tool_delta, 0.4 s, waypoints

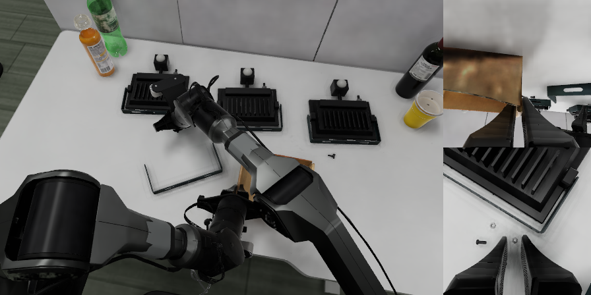R -114 683 430, -29 88 38, 87 7 49, 15. L 36 655 225, 18 68 71, -98 8 17, 6. Camera 705, 0 89 45, 100 0 0

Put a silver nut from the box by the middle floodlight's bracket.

R502501488500500500499 L500500500500500499496
